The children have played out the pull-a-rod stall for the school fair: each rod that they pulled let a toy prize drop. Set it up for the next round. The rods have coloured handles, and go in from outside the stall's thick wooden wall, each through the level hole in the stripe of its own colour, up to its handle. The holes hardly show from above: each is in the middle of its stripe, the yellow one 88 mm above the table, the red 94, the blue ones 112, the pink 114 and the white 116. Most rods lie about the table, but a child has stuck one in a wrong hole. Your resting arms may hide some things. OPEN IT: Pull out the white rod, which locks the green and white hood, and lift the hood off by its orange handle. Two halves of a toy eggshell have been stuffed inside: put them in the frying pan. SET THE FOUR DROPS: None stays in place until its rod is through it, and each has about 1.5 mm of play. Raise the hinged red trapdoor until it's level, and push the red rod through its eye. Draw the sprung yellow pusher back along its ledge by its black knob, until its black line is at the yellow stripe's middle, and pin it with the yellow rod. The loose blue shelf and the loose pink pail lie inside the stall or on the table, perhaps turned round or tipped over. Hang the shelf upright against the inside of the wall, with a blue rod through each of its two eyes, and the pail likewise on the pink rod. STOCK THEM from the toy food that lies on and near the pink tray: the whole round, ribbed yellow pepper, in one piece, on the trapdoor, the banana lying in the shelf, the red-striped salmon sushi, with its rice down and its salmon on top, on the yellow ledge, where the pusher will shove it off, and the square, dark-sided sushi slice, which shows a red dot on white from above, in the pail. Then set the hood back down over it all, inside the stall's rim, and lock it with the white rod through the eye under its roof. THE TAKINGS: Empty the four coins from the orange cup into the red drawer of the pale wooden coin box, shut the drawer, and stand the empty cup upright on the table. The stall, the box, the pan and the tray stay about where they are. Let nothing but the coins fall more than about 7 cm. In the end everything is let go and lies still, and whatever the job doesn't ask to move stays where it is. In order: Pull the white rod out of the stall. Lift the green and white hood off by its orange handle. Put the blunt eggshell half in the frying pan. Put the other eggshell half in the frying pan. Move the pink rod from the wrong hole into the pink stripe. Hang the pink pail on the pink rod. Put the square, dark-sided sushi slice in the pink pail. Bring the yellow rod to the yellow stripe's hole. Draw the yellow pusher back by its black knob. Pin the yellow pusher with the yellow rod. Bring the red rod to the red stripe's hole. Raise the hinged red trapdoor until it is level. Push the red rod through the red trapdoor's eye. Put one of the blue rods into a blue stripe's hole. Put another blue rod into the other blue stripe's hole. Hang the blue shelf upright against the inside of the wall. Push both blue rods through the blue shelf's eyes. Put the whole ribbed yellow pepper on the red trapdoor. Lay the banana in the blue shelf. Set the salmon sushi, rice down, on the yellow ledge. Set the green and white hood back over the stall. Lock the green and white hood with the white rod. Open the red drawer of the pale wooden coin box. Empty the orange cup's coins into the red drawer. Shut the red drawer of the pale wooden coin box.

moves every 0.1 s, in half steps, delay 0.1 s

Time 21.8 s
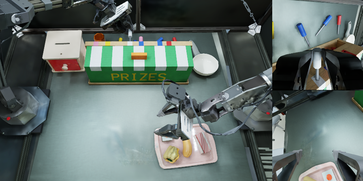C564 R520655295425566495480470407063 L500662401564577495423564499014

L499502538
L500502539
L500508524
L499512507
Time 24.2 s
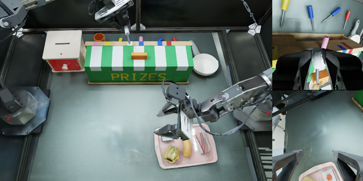C564 R520655295425566495480470407063 L496649391547588492413545480014

L474486383515548519490
L467486383515550519490
L461494384513548520490
L458502387513544520490
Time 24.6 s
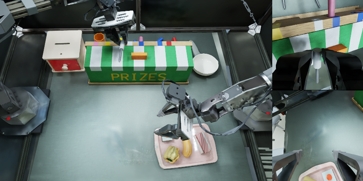C564 R520655295425566495480470407063 L492646368532594488407533514014

L458518392512532523490
L459528394511524524490
L461546399510508522490
L463562407509498520490
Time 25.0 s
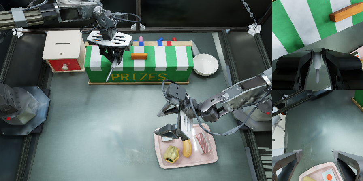C564 R520655295425566495480470407063 L486649349517598489408520534014

L468580414507486521490
L470594424507476521490
L469596426506470517490
L464602429507466516490
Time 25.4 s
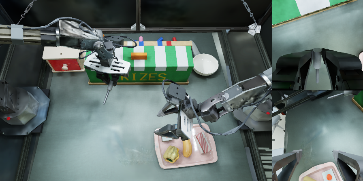C564 R520655295425566495480470407063 L482661333508600494404509525014

L459598433508468514490
L453596434510468513490
L458584451507476510490
L464572468506484508490
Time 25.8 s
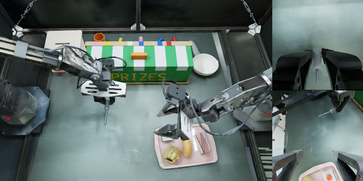C564 R520655295425566495480470407063 L477676321503600500400503505014

L473562488503490507490
L479556498503496507490
L484548503503498507490
L484540503502498505490
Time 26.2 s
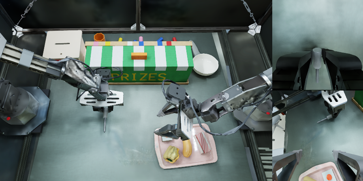C564 R520655295425566495480470407063 L475685318502600501400502500014

L490532507
L497526512502496504490
L494520511
L493514510
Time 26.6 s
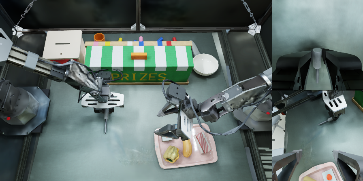C564 R520655295425566495480470407063 L475688318502600501400502500014

L493510510
L493510508
L493510510
L494506507
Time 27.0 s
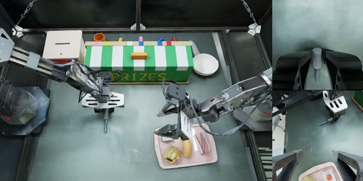C564 R520655295425566495480470407063 L475689318502600502400502500014

L495504504
L495504502
L495504502
L497502503
L496502502
L496504502
L496502502
L496502502
L496502502
L496502502
L496502502
L496502502
L501494502499500498490
L505486502500500496490
L505486502500500496516
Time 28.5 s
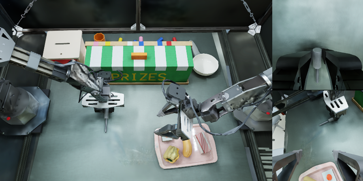C564 R520655295425566495480470407063 L475689319502600502400502498014

L504488498500500496516
L504488494498502496512
L505488491
L504488494
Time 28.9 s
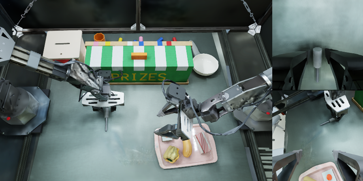C564 R520655295425566495480470407063 L475689320502600503400502498028

L506488493
L504490494
L501494493
L502496495
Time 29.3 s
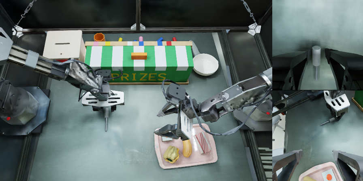C564 R520655295425566495480470407063 L476688320503600502400503498028

L505472496
L505448496
L521422504500512496510
L535410510499522494510
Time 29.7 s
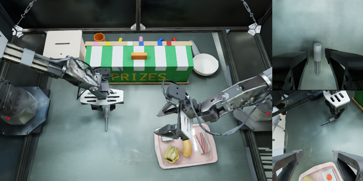C564 R520655295425566495480470407063 L475684320502600502400502498028

L567408536499550494506
L591410560502570495500
L599406583503582492500
L595402593505586491500
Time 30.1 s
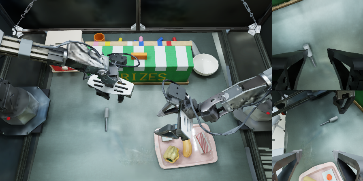C564 R520655295425566495480470407063 L486667325506600500407505536038

L586396604508592488500
L578398610509594487500
L568410617513598485500
L558424621515600485500
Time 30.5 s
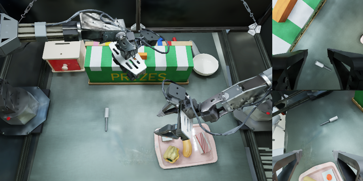C564 R520655295425566495480470407063 L500650342511599499447506584038

L540456609515584489500
L527482595514566492500
L518492555508536494500
L513494525502512495500
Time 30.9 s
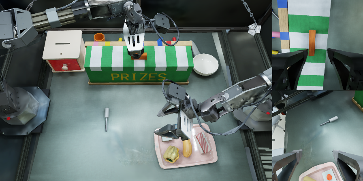C564 R520655295425566495480470407063 L505644360515599500496501600038

L510492508
L510492502
L510492507
L510492507
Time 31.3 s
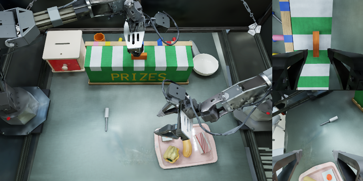C564 R520655295425566495480470407063 L505645361515599500499500600038

L506494504
L504496505
L502498504
hold
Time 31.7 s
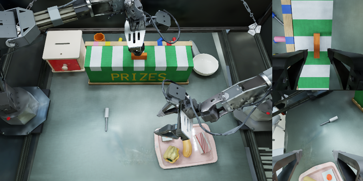C564 R520655295425566495480470407063 L506644362517599500499500600038

hold
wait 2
L501524497501502502500
L499550494499502503500
L499562492
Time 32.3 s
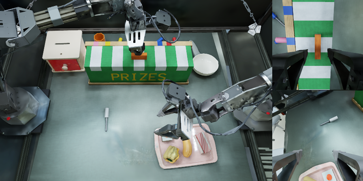C564 R520655295425566495480470407063 L507645362518598500499500600038

L499560492498502505500
L502544495
L504536498501500502500
L501522497
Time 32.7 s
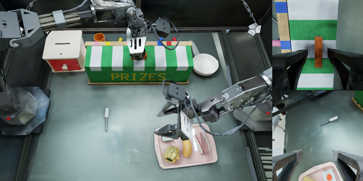C564 R520655295425566495480470407063 L508652362518598500499500600038

L498518495
L495512494
L495512494
L494512492
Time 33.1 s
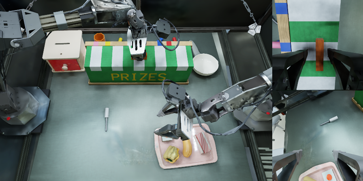C564 R520655295425566495480470407063 L508653363518598501499499600038

L494510492
L497506493
L498504495
L498504496
